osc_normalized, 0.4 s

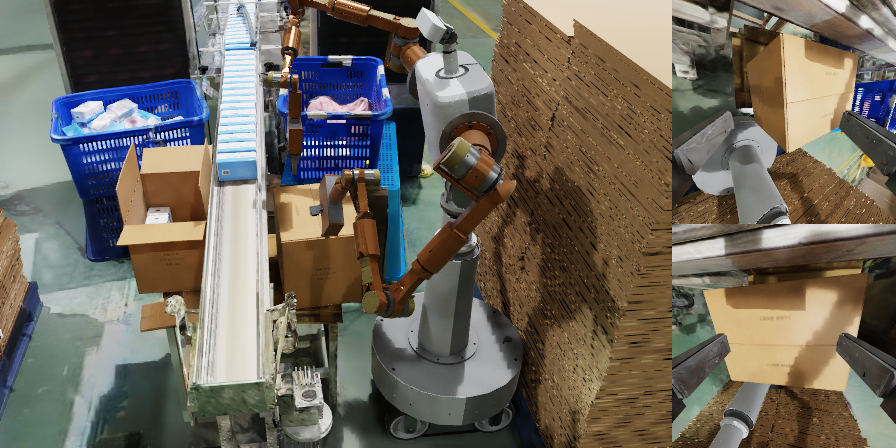R 406 -255 446, 6 17 -98, 0 -98 -17, 83. L 334 41 420, 18 -54 -82, 0 -83 55, 84. Camera 458 1622 1490, -9 -82 -56, -99 10 0

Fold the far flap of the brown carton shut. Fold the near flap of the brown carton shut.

done
